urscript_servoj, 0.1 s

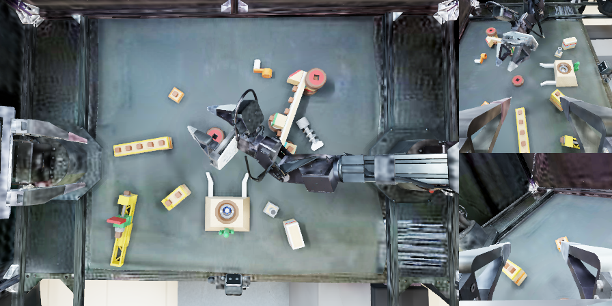R joints 1 16 26 56 -40 -14, 94 67 152, 50 82 -26, 72 -57 -40, 60. L joints -1 -61 40 1 58 -1, 0 252 307, -1 -78 -62, -100 2 0, 60. Camera -1 1 700, 4 2 -100, 1 -100 -2
servoj([0.0141, 0.2825, 0.4521, 0.9724, -0.6956, -0.2481]) # right
rq_move(3) # right
servoj([-0.0153, -1.0567, 0.7053, 0.0122, 1.0160, -0.0134]) # left
rq_move(2) # left

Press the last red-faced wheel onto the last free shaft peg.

servoj([0.1134, 0.4244, 0.5162, 0.9930, -0.9034, -0.3571]) # right
rq_move(0) # right
rq_move(1) # left
